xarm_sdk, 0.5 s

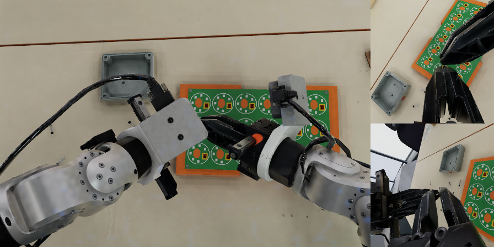R 318 12 116, 49 82 -30, 48 -54 -69, 8. L 313 33 111, 50 -53 -69, -84 -51 -21, 2. Camera 163 -12 690, 26 9 -96, 1 -100 -8
right.set_servo_cartesian([317.9, 11.5, 116.4, -113.6, -41.3, -14.7])
right.set_gripper_position(89)
left.set_servo_cartesian([313.2, 32.6, 111.2, -163.2, -44.3, -70.5])
left.set_gripper_position(19)

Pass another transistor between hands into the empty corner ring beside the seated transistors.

right.set_servo_cartesian([318.3, 11.2, 115.8, -113.6, -41.5, -14.8])
right.set_gripper_position(0)
left.set_servo_cartesian([313.2, 32.7, 111.2, -163.2, -44.3, -70.5])
left.set_gripper_position(0)
